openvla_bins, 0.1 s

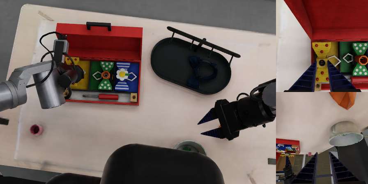R 207 116 1104, -61 31 73, 29 94 -16, 31. L -233 -74 1186, 3 -23 97, 100 5 -2, 28. Camera 1222, 0 -18 -98

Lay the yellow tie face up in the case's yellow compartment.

128 128 128 128 128 128 75 128 128 130 128 128 128 0
